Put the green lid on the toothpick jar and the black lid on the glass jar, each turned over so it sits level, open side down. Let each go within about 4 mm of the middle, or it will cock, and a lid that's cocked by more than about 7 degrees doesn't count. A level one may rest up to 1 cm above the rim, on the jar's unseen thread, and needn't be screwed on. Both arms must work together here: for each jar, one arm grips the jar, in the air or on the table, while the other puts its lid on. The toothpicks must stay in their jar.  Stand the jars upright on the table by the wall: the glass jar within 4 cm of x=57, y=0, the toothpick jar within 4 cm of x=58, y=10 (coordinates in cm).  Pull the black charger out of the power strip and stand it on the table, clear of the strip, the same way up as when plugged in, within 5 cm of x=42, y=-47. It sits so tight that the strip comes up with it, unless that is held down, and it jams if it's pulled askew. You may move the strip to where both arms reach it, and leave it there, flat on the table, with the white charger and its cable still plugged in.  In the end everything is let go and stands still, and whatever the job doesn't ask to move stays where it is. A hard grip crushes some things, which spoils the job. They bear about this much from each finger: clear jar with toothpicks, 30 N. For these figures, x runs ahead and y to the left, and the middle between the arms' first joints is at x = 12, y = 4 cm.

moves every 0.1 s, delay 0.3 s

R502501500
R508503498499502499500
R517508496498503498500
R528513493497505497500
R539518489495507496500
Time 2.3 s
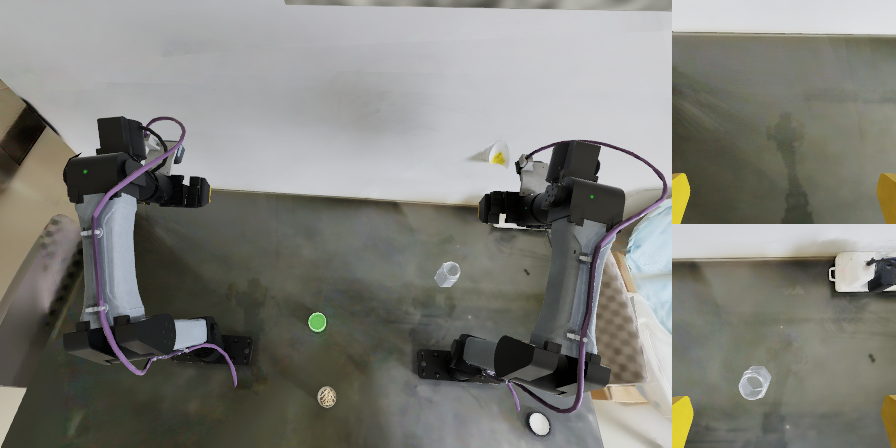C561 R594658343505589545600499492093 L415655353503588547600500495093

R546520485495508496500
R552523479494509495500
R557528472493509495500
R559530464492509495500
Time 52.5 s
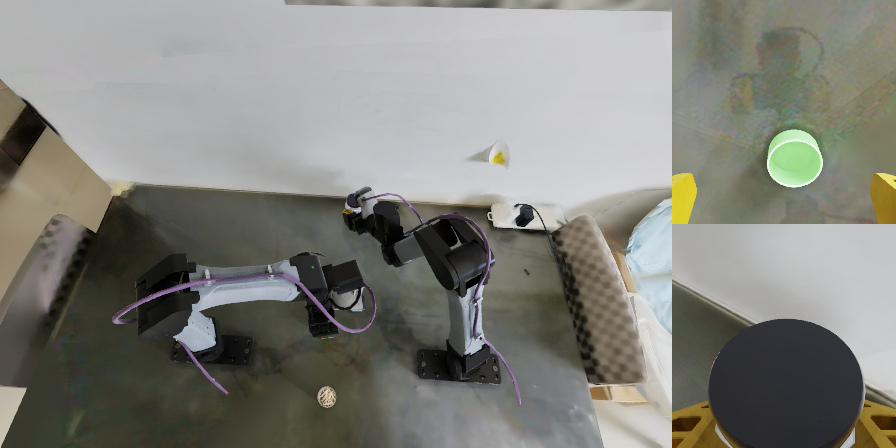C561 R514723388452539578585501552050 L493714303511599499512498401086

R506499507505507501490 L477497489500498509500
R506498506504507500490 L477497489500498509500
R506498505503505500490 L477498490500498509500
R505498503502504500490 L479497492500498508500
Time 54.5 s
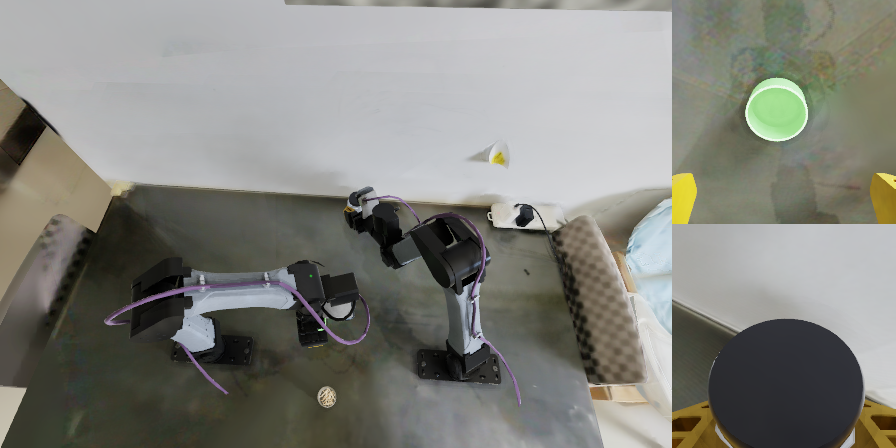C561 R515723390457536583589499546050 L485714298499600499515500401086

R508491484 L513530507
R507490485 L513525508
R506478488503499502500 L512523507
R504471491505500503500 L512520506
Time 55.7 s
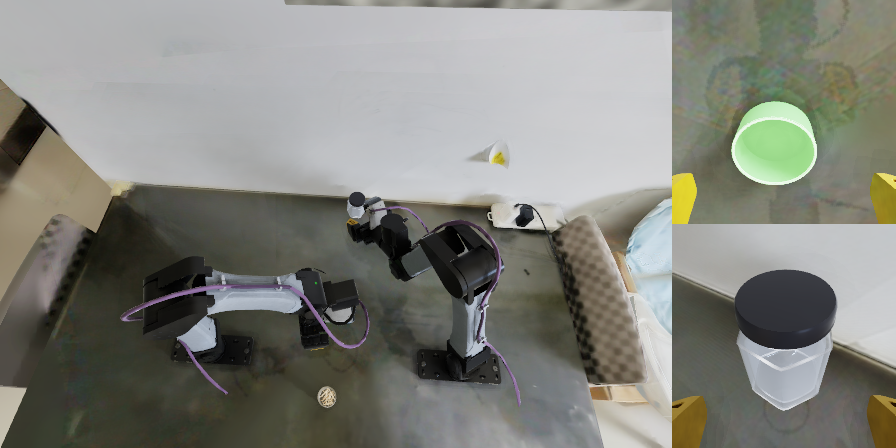C561 R521722379458539582589499546078 L485725298499600499515500401086

R501482496503499502500 L506514504
R500484498503500502500 L506512505
R499485500503499502500 L506511505
R499485501 L506510504
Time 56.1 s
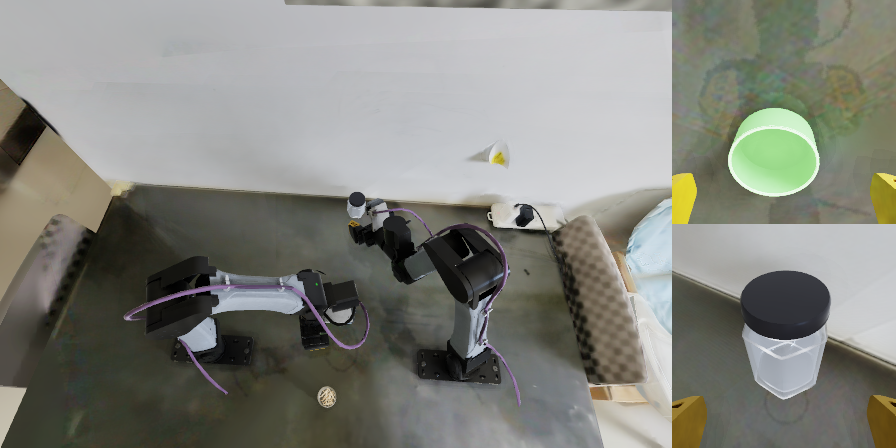C561 R522720377458538582589499546078 L486726298499600499515500401086

R499485501 L505510504
R498485501503499501500 L505510504
R498487500 L504508504
R499493500 L503504503
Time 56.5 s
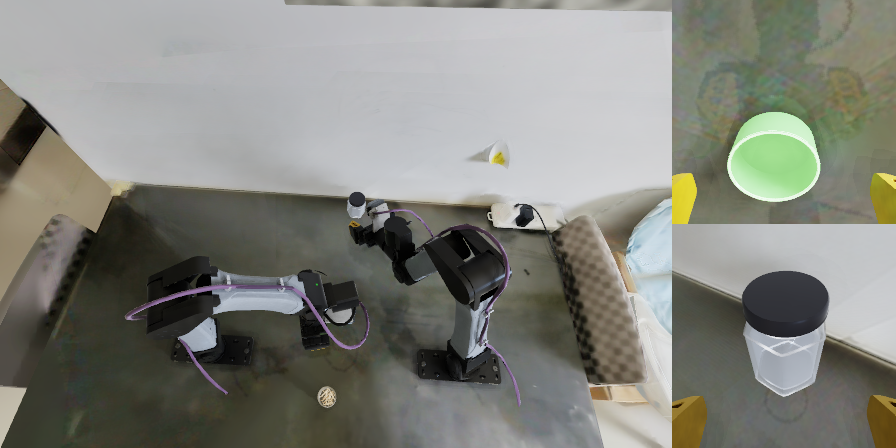C561 R522720377458538582589499546078 L486727298499600500515500401086

L502501502
R500503499
R500504499
R500504499
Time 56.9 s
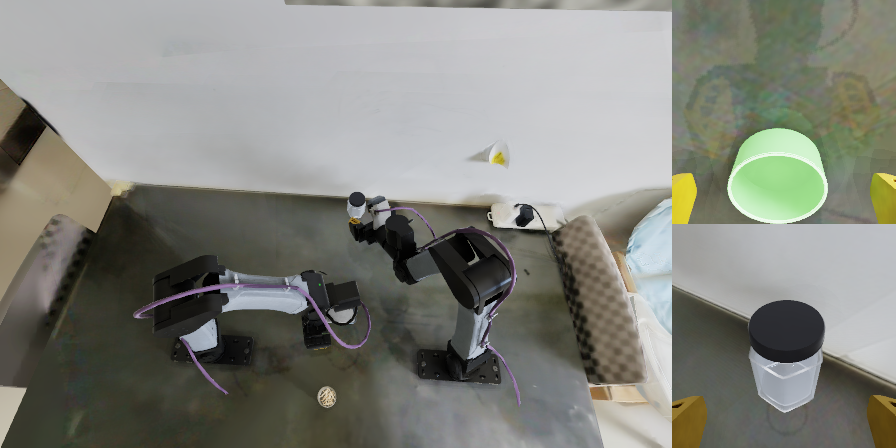C561 R522716378457534584589500546078 L487729299500600500514500401086

R500504499
R500504499
R501504500
R501503500
R501503500
R500503499
R500502500
hold
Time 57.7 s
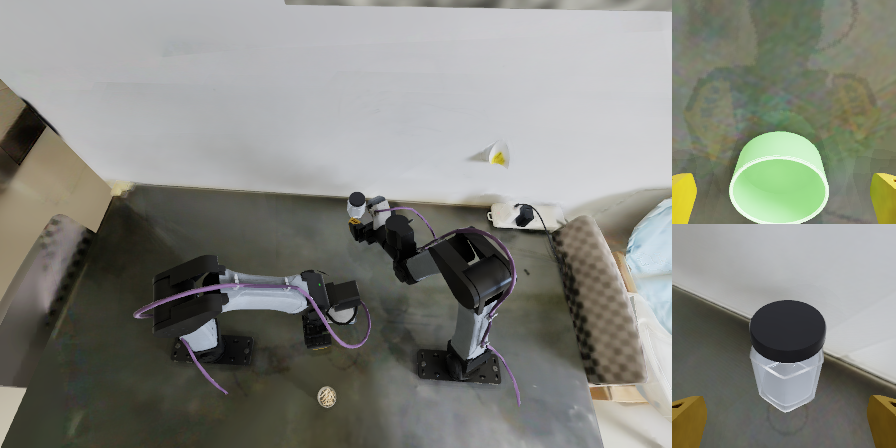C561 R522716378457535583589499546078 L487729299500600500514500401086

hold
hold
hold
hold
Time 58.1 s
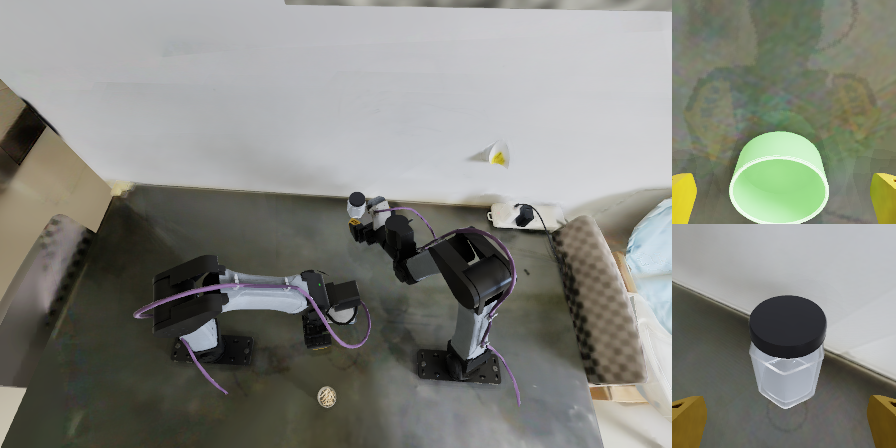C561 R522716377457535583589499546078 L487729299500600500514500401086

R499496493494500507500 L500500500500499501460
R497492486489500512500 L500500500500499501460
R496487479485500518500 L500500500500499501469
R495484475482500521500 L500500500500499500489
R495488473480500522500 L500487500500500500492
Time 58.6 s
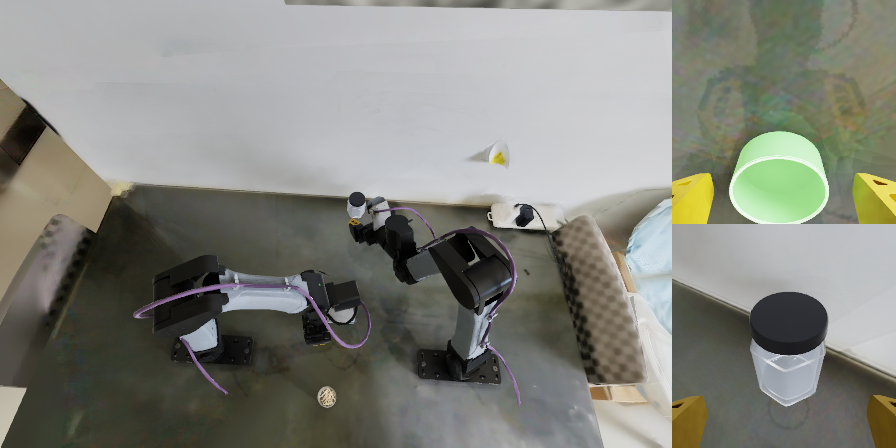C561 R521716376456537582588503546078 L487729299500600500514500401048

R495492472478500522500 L500476501500499500493
R495494471477500521500 L502467504501498496493
R494494470477499521500 L506461508502497490490
R494493470477499522500 L508461514504495482490
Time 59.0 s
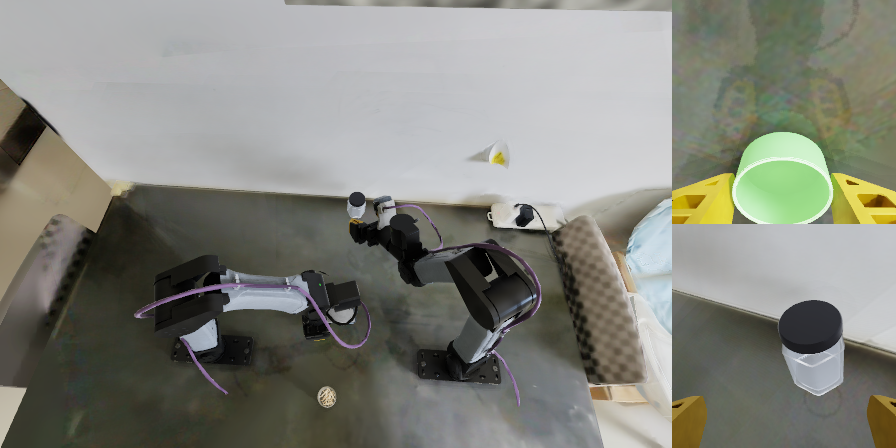C561 R520710370448538577585527544078 L486729299498600499514499401044

R494493470477499522500 L510463518505493477490
R494493470477499522493 L510469519506493475490
R494492471477499522493 L512474519506493473490
R493491471477499522495 L518474519506493470490
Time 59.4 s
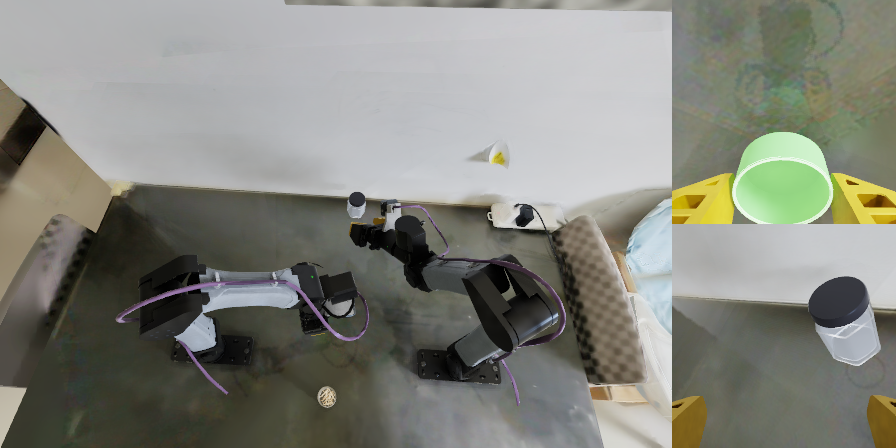C561 R519706363440539570577552538078 L487720303508600502520501402044

R493491471477499522500 L522472521506494468490
R494490471477499522500 L525469522507494466490
R493490470477499521500 L526467522508494466490
R493489470477499521500 L527465522508494465490
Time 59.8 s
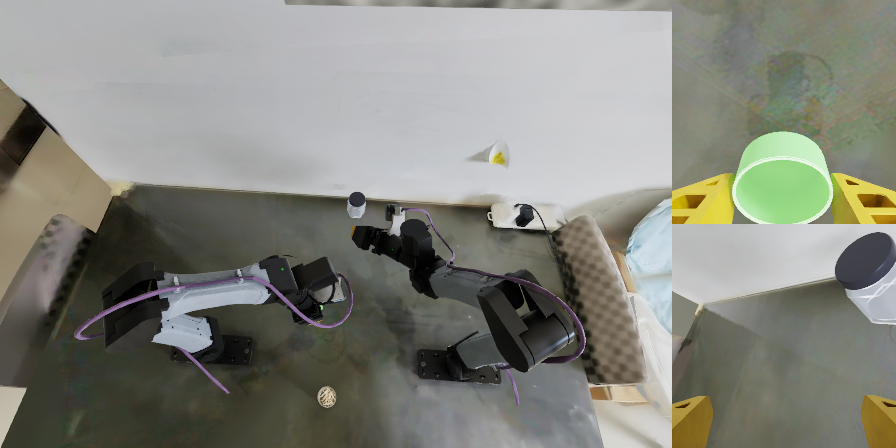C561 R517702355431537563563573527072 L485716309527596508529500404044

R492489470477498522500 L528463523509494464490
R493490471477498522500 L527461524509494463490
R493489471478498522500 L527459525509494463490
R492485472479499522500 L527455525510494462490
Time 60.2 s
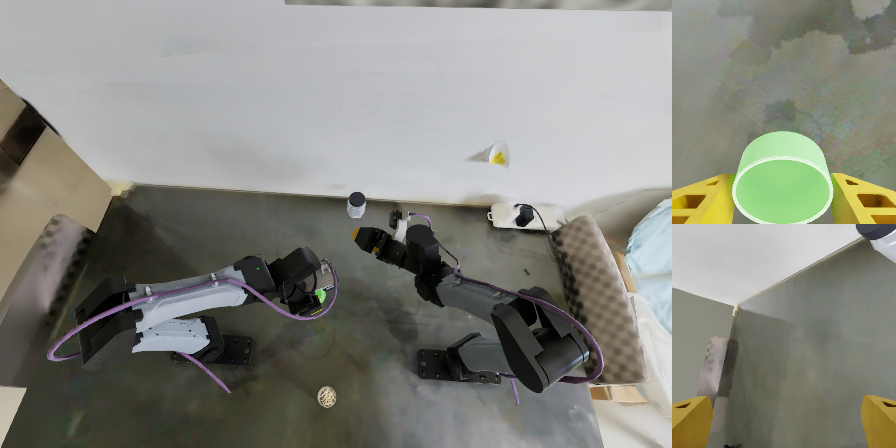C561 R515698348424532556546588512072 L487712315547587516537496407044

R491479473481499524500 L528452525511494462504
R491476475482499524500 L527449525512494462500
R492476476482499525500 L526446526513494461490
R493476477484500523500 L524445525513495462490
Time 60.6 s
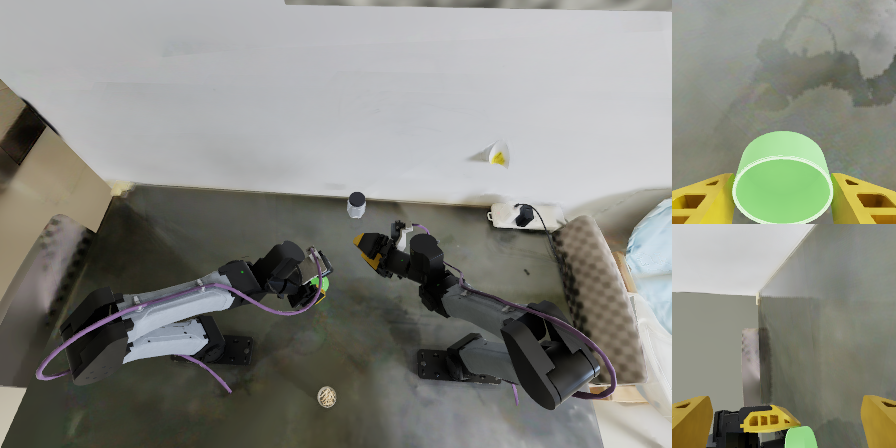C561 R514696339418529549528595491072 L490709321565572524545490411044

R494477480486500522500 L522445522513496464490
R495478484489500519500 L520446519512497468490
R497481491493501514500 L517453514511499474490
R498485495496501510500 L515459511510499478490
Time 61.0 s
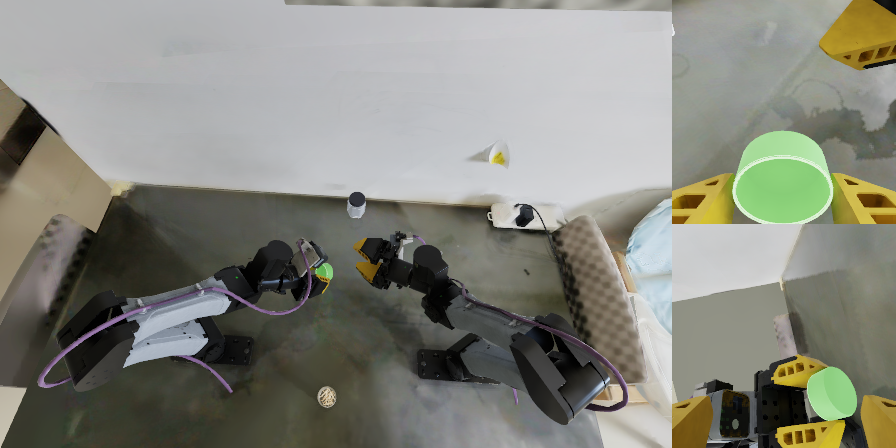C561 R511693332413520545509596475072 L493704328577554534550482415044

R499487498499501507500 L512463509509500480490
R499491499500501505500 L511464509509499480490
R499492499501500504500 L510464509509499480490
R500492499502500504500 L510464509509499480490
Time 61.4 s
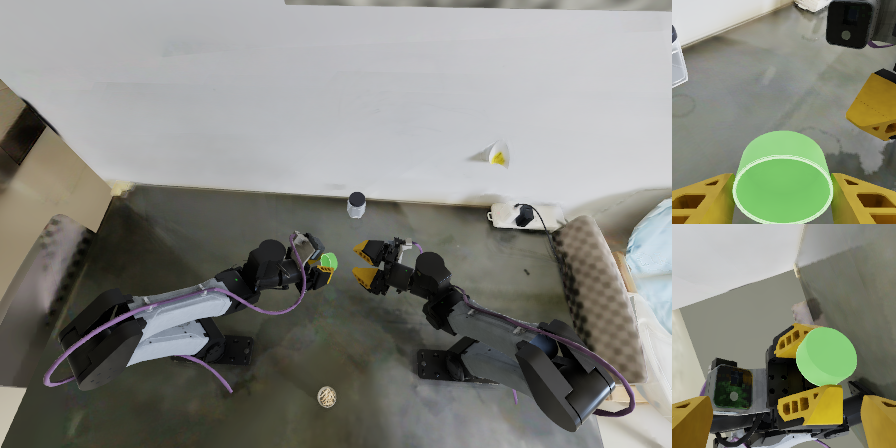C561 R511690330412516544501595468072 L496699331583540539550478416044

R500493499502500503500 L508464509509499482504
R500495499502500502500 L507465506509500484490
R500496500 L506467504508501486493
L505471502507501489493
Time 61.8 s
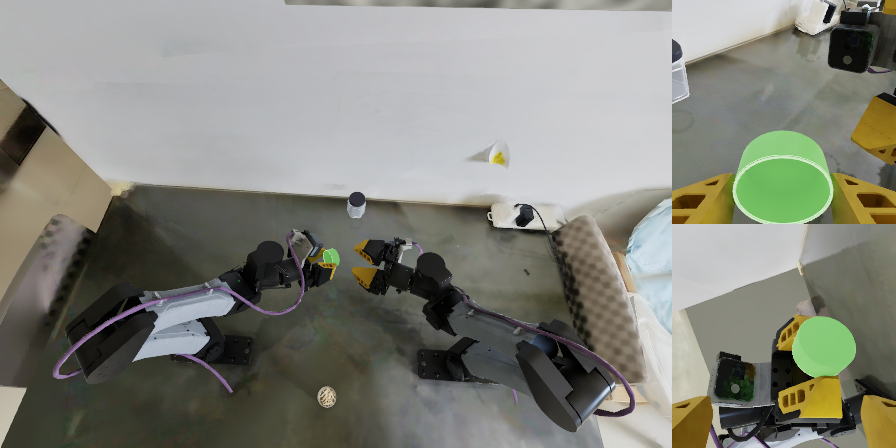C561 R510689330411513544498595468072 L497698333585533542550474417044

L505475501507501490493
L505476500506502491490
L505476500506502491490
L505478499506502492490
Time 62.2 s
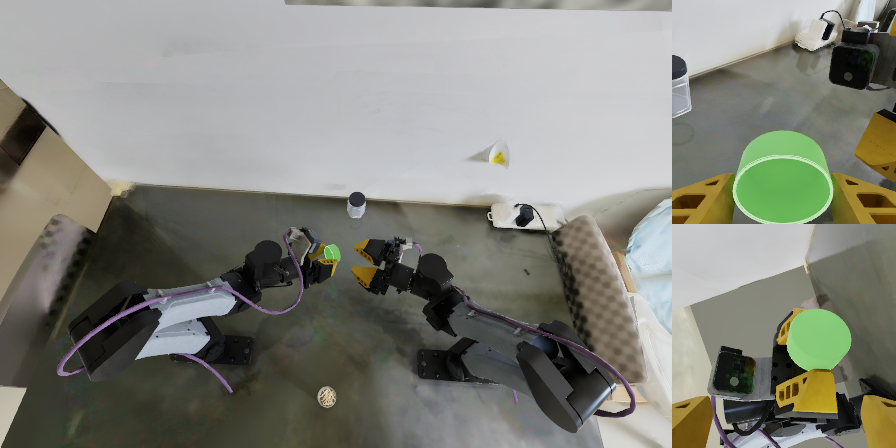C561 R510688329411511544497595469072 L498696334586529543550474418044

L504481500505501493490
L502485500504501495490
L502490499503501497490
L501494499
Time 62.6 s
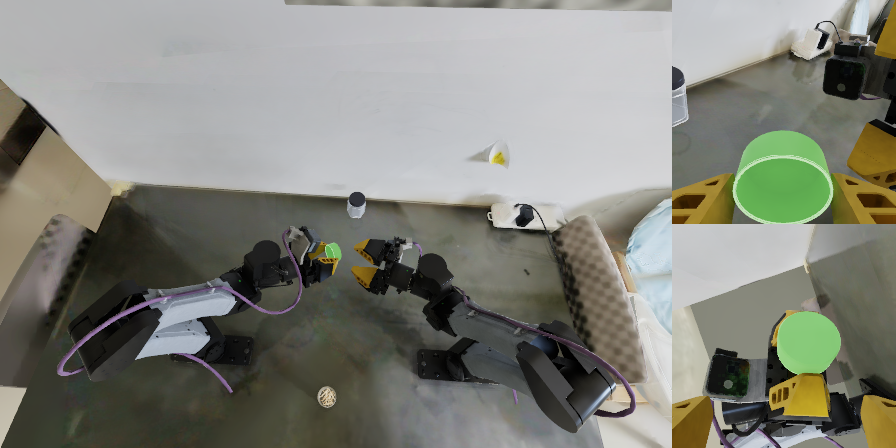C561 R510688329411511544497595469072 L499692334587523543548473417044

L500496499501500499504
L500497499
L500498499501500500490
hold
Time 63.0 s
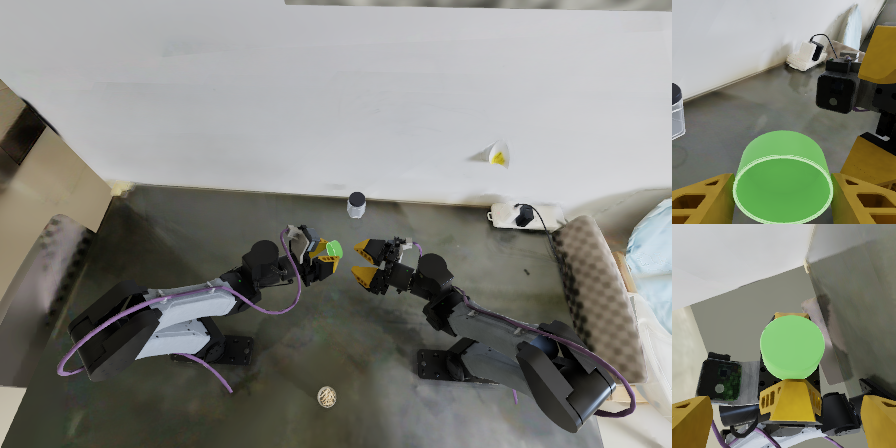C561 R510688329411511544497595469072 L499690334588520543547474416044

hold
hold
hold
R491502504
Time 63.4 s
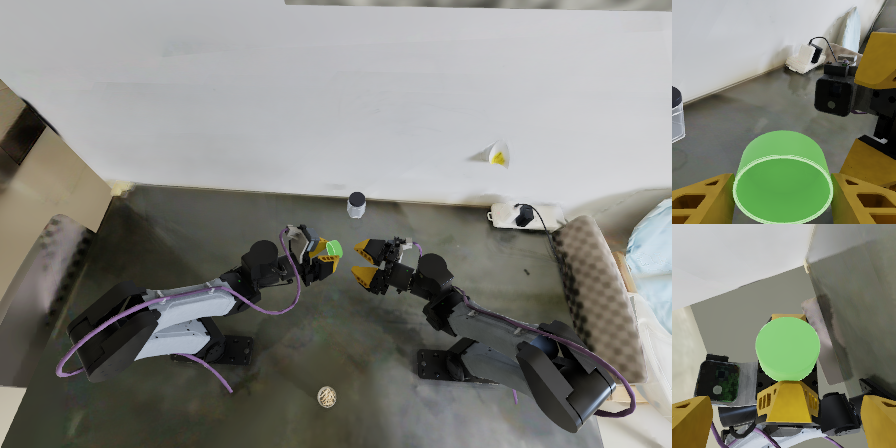C561 R510688329411512544497595469072 L499689334588519543547474416044

R483503508
R484502509
R482494514
R481485517504503504500
R479484518504503504500
R485487515503503503500
R487488514503503503500
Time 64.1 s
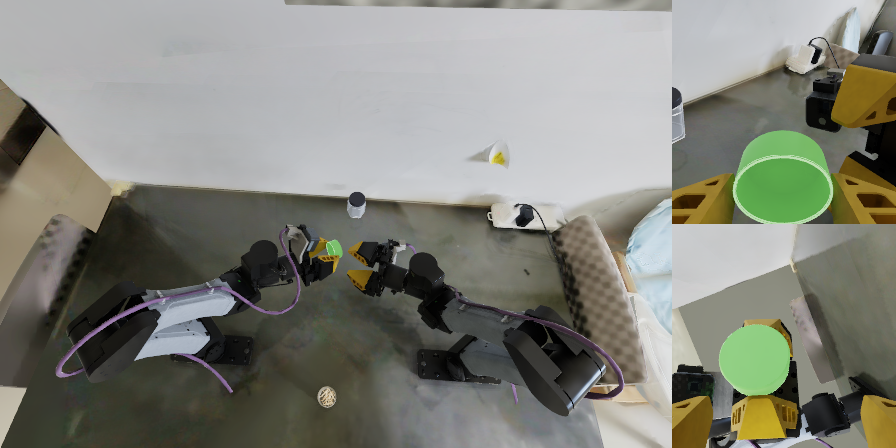C561 R506692330410516542500594466072 L499689334588519543547474416044

R488489513503503503500
R486491513502503503500
R486490513502503503500
R486489513502503503500
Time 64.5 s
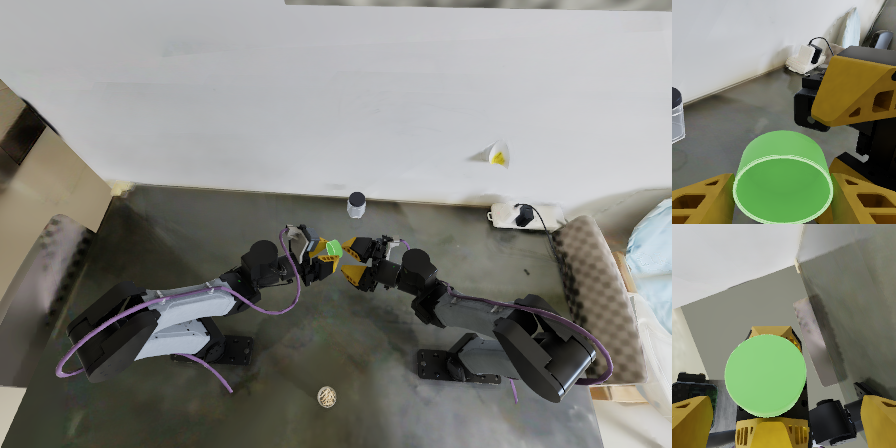C561 R503691332411515542500594467072 L499689334588519543547474416044

R486489514502503503500
R489490512502502503500
R491491510501502503500
R493491509501502503500
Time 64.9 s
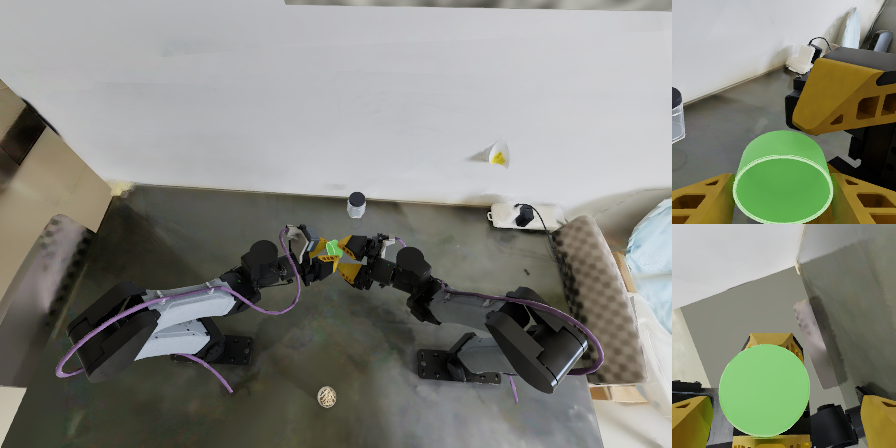C561 R500691334411515543500595467072 L499689334588519543547474416044

R493491508501502503500
R493491508501502503500
R494491508501502503500
R495492507501502502500
R497495504
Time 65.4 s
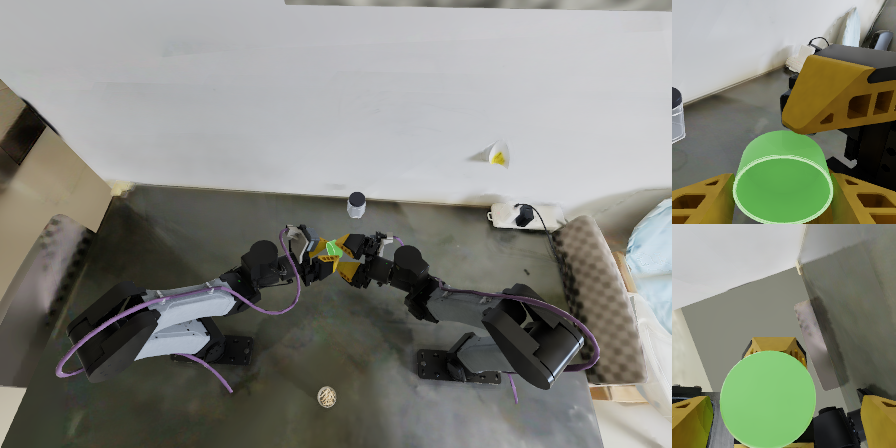C561 R499691335411515543500595468072 L499689334588519543547474416044

R499498502
hold
L499501500499500500504
L499501500499500500490
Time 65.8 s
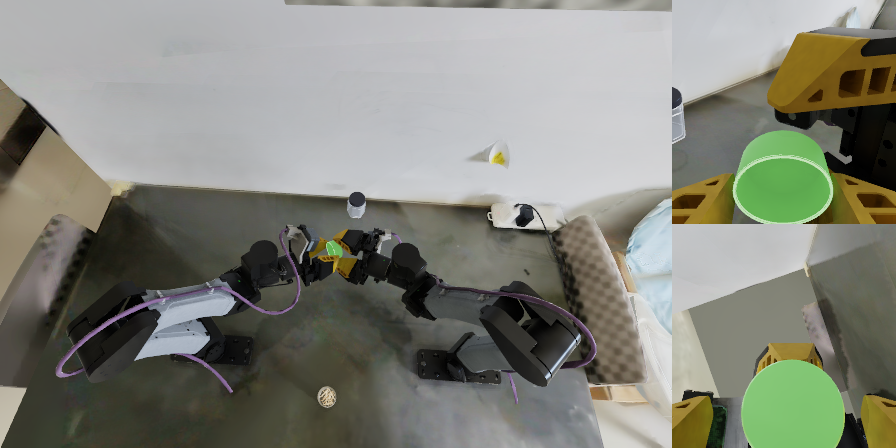C561 R498689336411512545497595469072 L499689334588519543547474415044

L500501500500500500493
L500500500500500500493
L500500500500500500493
hold
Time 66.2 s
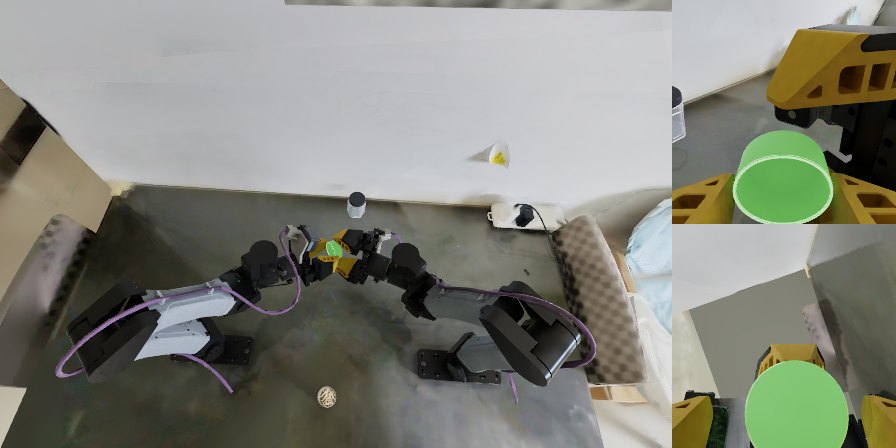C561 R498689336411512545497595469072 L499690334588519543547474416044

R500504499500500500464
R500506499500500500464
R500505498500500500481
R501502498501500500492
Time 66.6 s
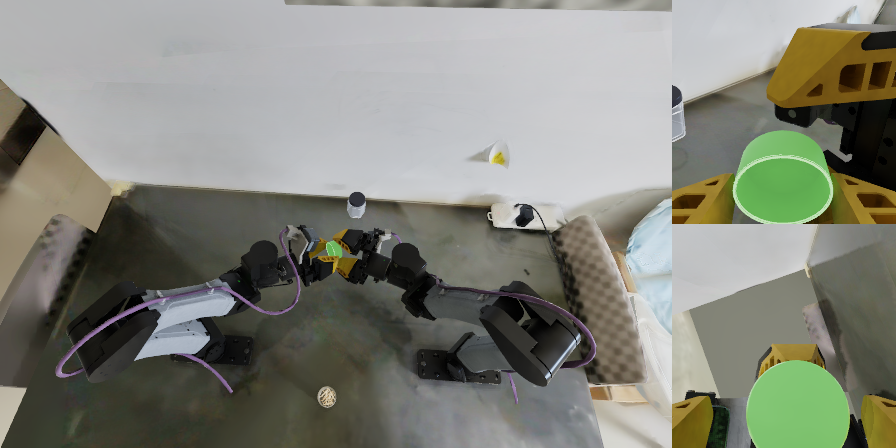C561 R498689336411512545497595469055 L499690334588519543547474416044

R501502498501500500492 L501501500499500500529
R501502498501500500492 L501501500499500500529
R501502498 L501500500499500500518
R502502498
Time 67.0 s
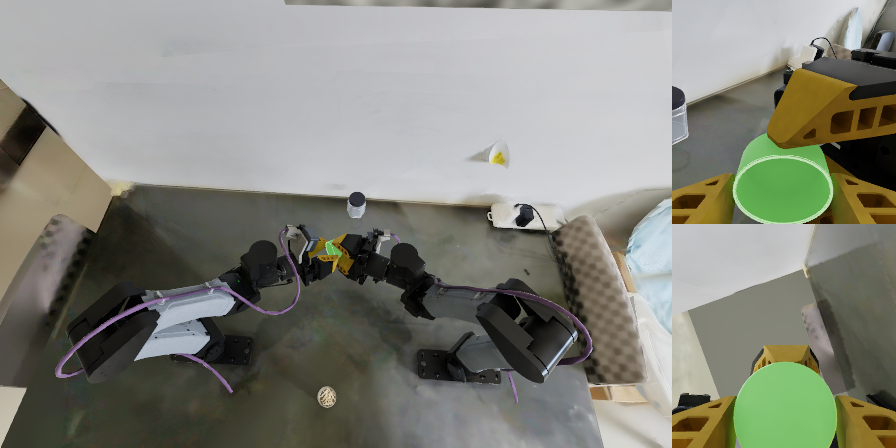C561 R498690337411513545497595468044 L499689335588519544547474416054

R502502498
R502503498
R502504497 L490497495500500499507
R502504498 L480494489500500499507
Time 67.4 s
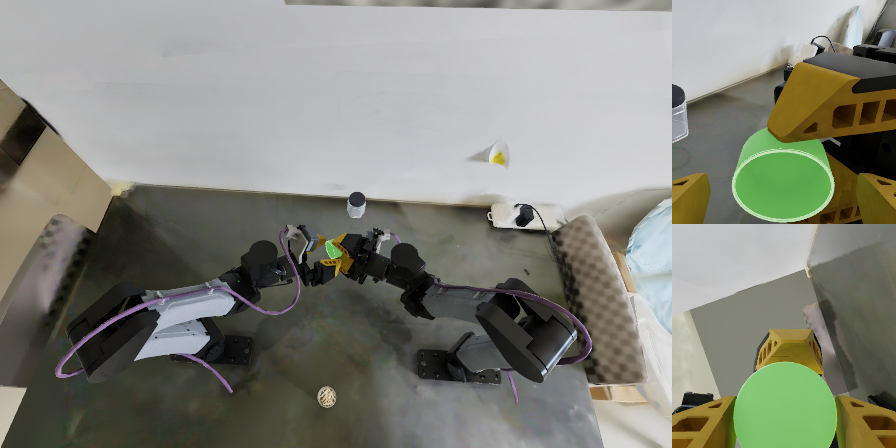C561 R498689337411512545497595469044 L498690335588520544548474416072

R501503498 L474493482500501500500
L474496479
R505500496507496497490 L482504473498504505500
R511500493513493494490 L488513468497505508500
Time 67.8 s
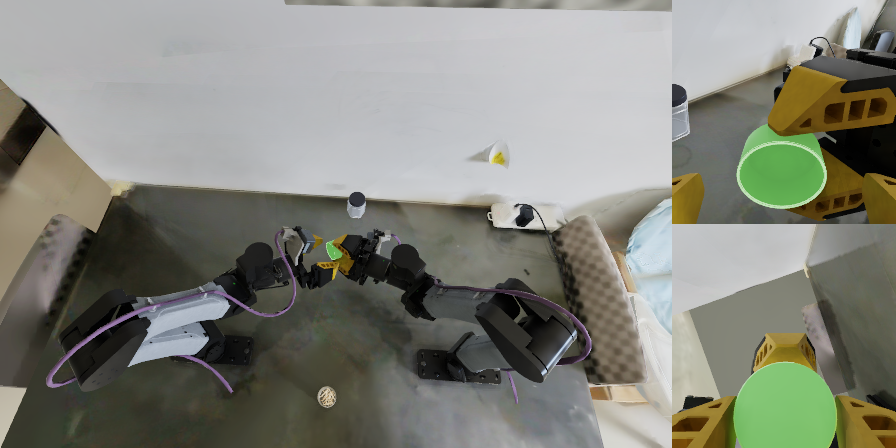C561 R498690336411512545497595468044 L494687332588517544547475416078

R515498489518489492490 L494516464498507510500
R517493487522487492490 L497518462499507512500
R516492485523485491490 L497520465499505513500
R516498482522484489490 L496520467500504513500
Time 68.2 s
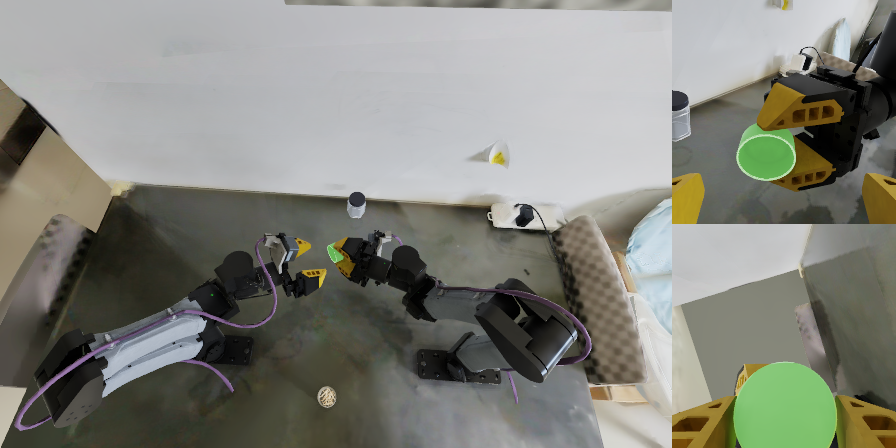C561 R500692335411514543503597476044 L490683323591516539542475413078

R516502481520483488490 L495518470501502513500
R517505480520483487490 L495516471502502512500
R517506479519483487490 L495514473503501512500
R517508478519483487490 L495511474504500511500
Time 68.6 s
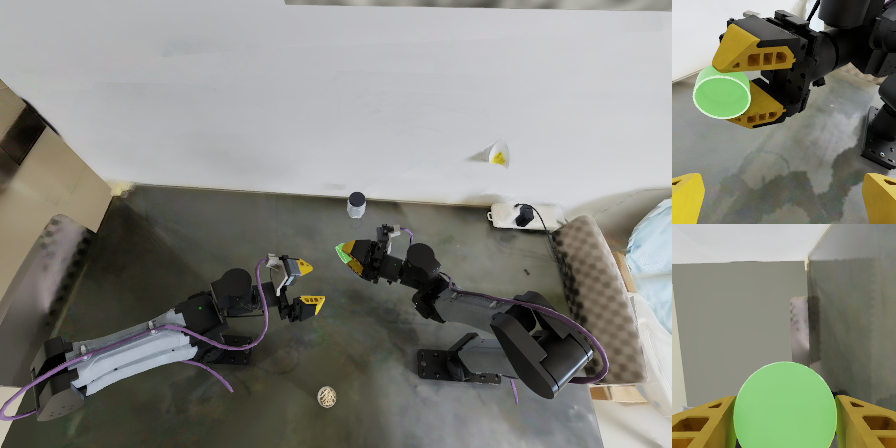C561 R505688333408511537512599502044 L490685309593523529534479408078

R517509478518483487490 L495508476504499509500
R518509478518483487490 L495504477504499507500
R518508478517483487490 L496500480504498506500
R518505479518483487490 L497499480503497505500
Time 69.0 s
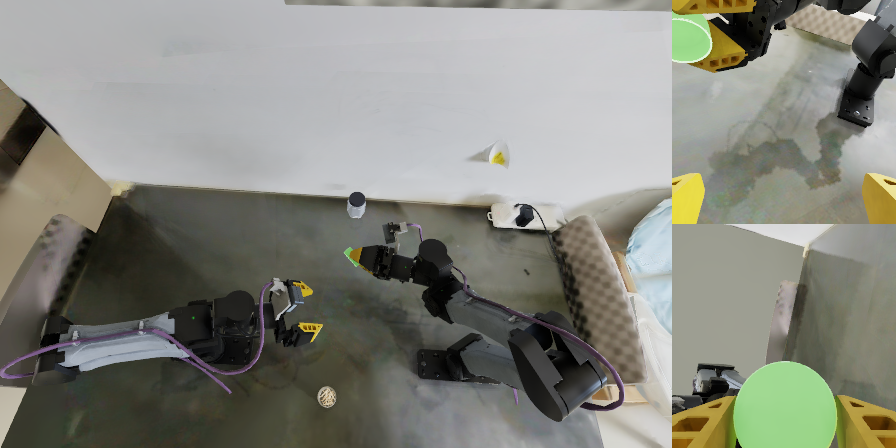C561 R510687329405514529522594527044 L489691295592533521527485405078

R517501479518482488490 L498499480503497504500
R516497481519482489490 L499502479503497505500
R517496480519482489490 L499504480503497505500
R518497478519482490490 L500503480502497504500
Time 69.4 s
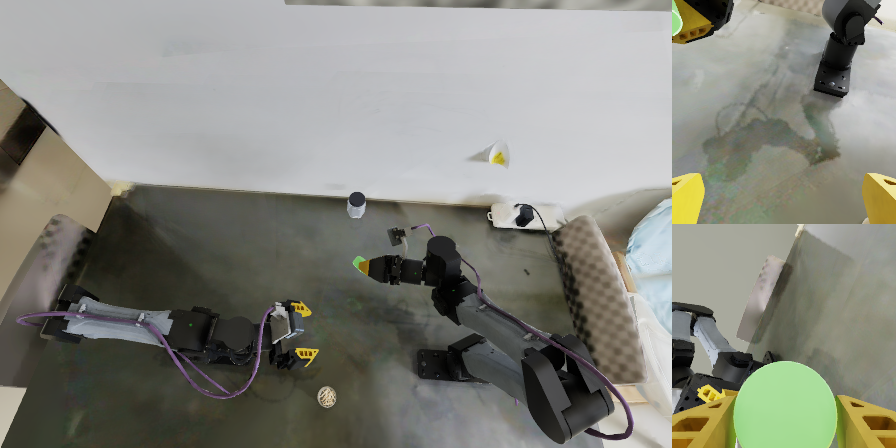C561 R516690325405523522531583547044 L488694284591538515520490402078

R519497477518482490490 L501502480502497503500
R519497476517482490490 L502502479502497503500
R518495475517482491490 L502503478502497503500
R518494473517482492490 L503504477501498502500
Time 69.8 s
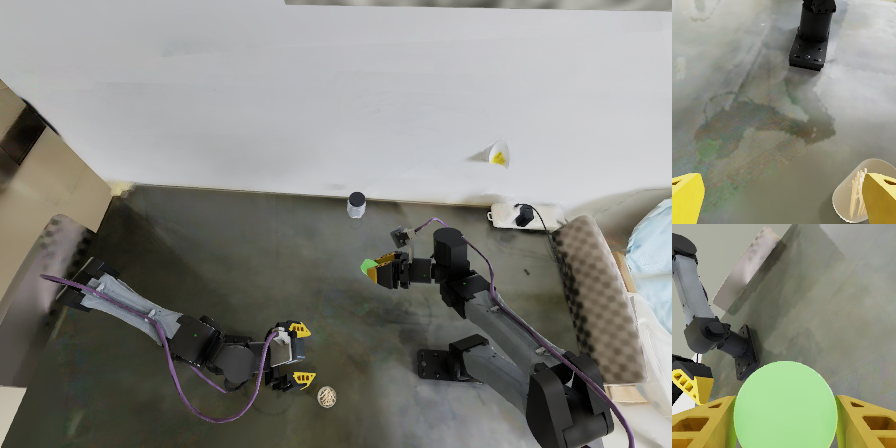C561 R521690323406531516533565568044 L486698273589545510514495401078

R519494472517483492490 L503505477501498501500
R519492472517483493490 L504504476500498501500
R518490473516484493490 L506501475499498500500
R516490475513486494490 L508497476498498498500
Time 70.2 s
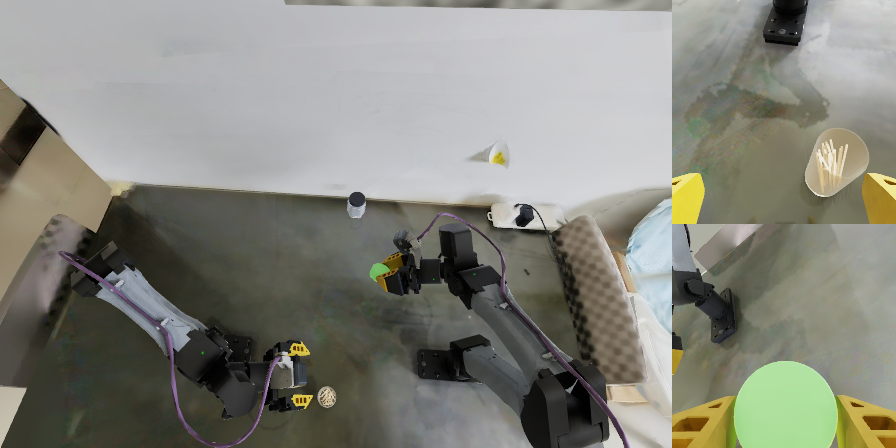C561 R526690320410541511531544585044 L485704264585552508509500400078

R514491477510488495490 L509495480498498497500
R515492478510489495490 L509490488497497495500
R514492479509490495490 L509487494497496494500
R513491480508491495490 L508486497497496494500
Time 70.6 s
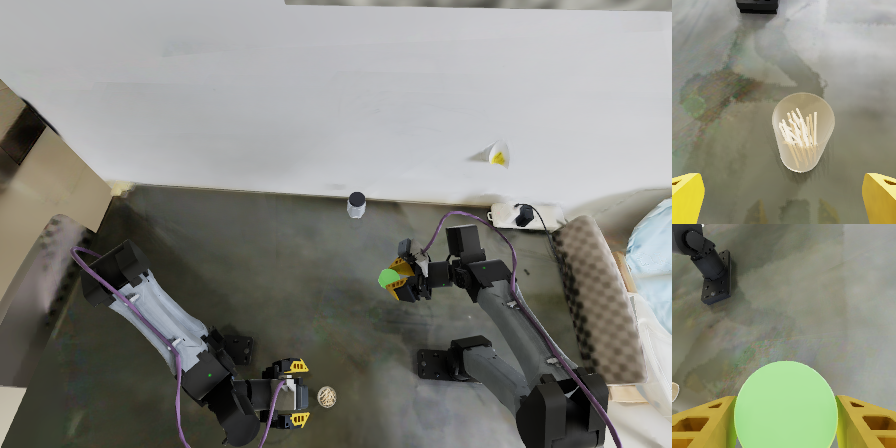C561 R531690317412547508521523595044 L484710256581558507505504400078

R509490482504494497490 L508487497498496494500
R509490483503495498490 L508488498498497495500
R509490484503495498490 L508488498498497495500
R510489484504495498490 L506490498499497496500
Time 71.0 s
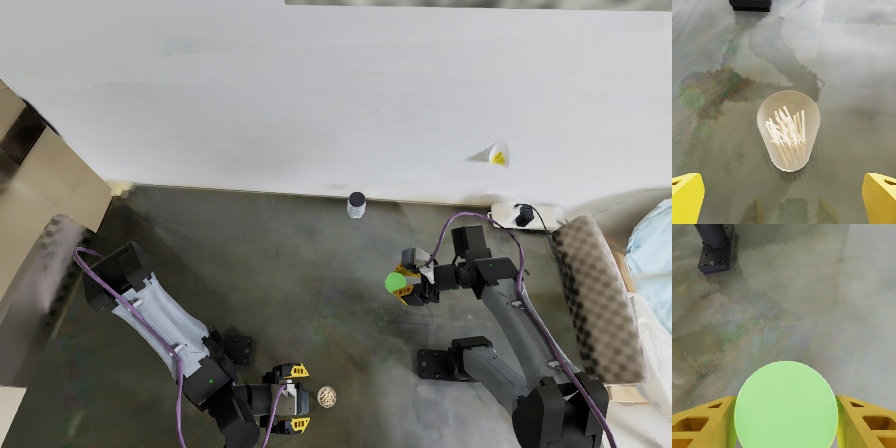C561 R534690314415553507514508599044 L484710255581558507506503400078

R509489483504495497490 L504494500500498497500
R507489484502496498490 L502498501
R505489485498497500490
R503489487495499501490
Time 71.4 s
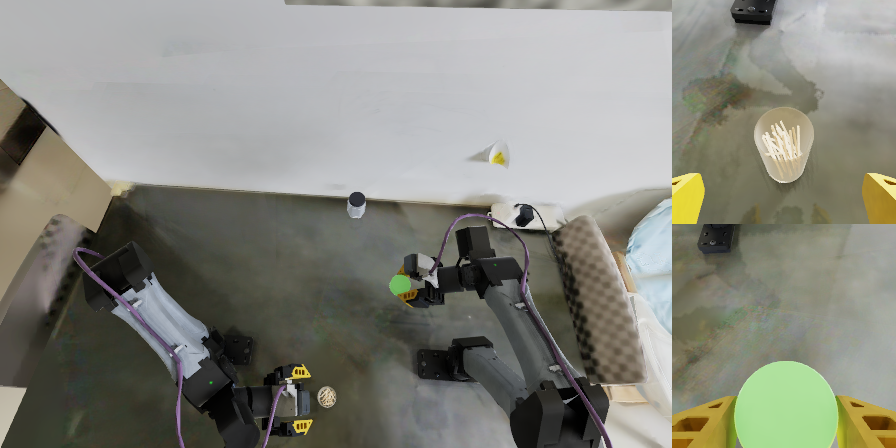C561 R537690313418556508509498600044 L486707254583555508509501400078

R502489487494500502490
R501490488493501502490 L499502501
R501490488492501502490 L499502501
R500491488492501502490 L499502501
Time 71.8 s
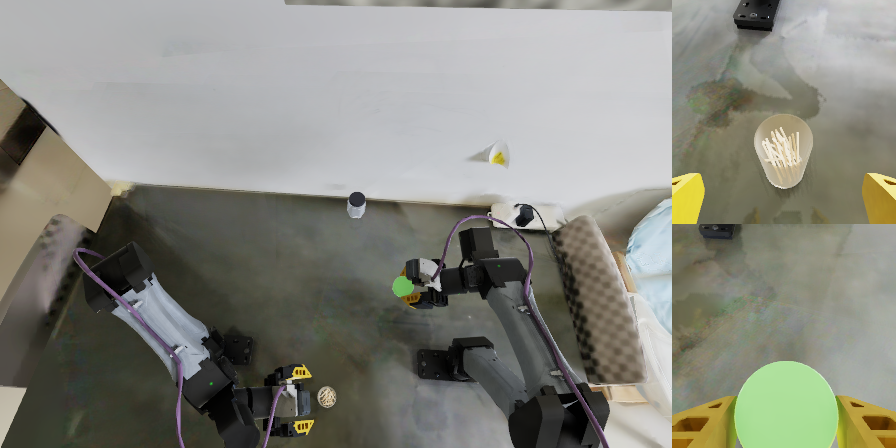C561 R538690312419558508505493600044 L486706254584554508509501400078

R500493488493501502490
R499496489493500503490
R499497492495500503490
R498498495496500502490
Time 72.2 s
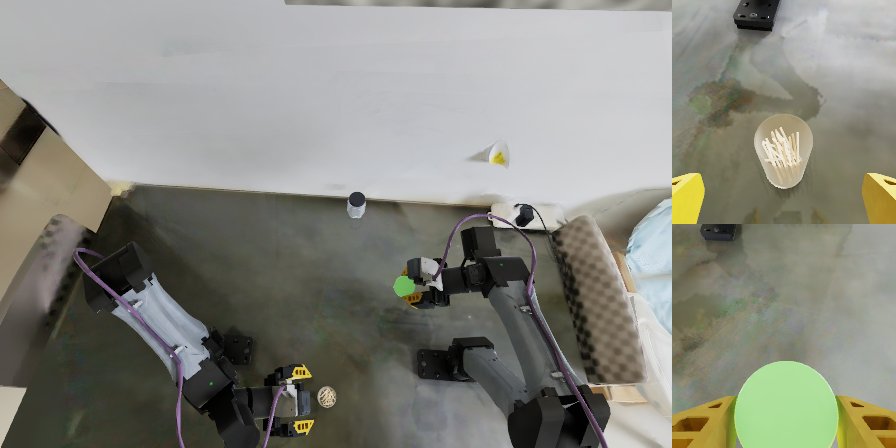C561 R538688311419558508506495600044 L486706254584554508509501400078

R498499497
hold
hold
hold
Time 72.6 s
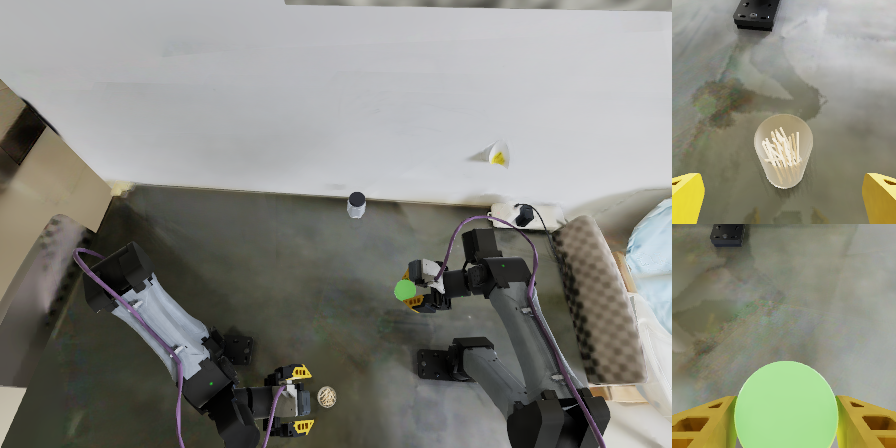C561 R538688309418557506506499600044 L486706254584554508509501400078

hold
hold
hold
hold
